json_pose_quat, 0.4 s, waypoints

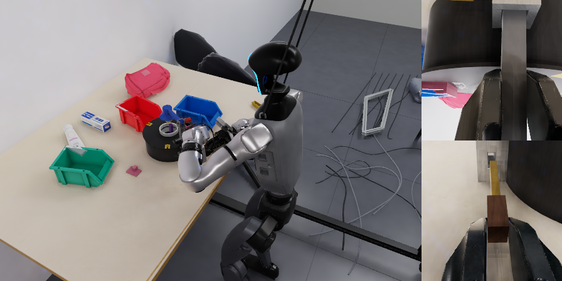R 245 -16 25, 44 88 -18, 89 -45 -1, 12. L 288 78 89, 63 -30 -72, 44 90 1, 14. Camera -285 827 881, 40 -66 -64, -85 -52 0
{"right": {"position": [0.245, -0.016, 0.025], "rotation": [0.338, -0.656, -0.402, -0.542], "gripper": 0.012}, "left": {"position": [0.288, 0.078, 0.089], "rotation": [0.366, 0.211, 0.903, -0.081], "gripper": 0.014}}

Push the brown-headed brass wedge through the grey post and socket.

{"right": {"position": [0.246, -0.011, 0.023], "rotation": [0.335, -0.656, -0.405, -0.542], "gripper": 0.000}, "left": {"position": [0.288, 0.079, 0.089], "rotation": [0.367, 0.212, 0.902, -0.081], "gripper": 0.000}}
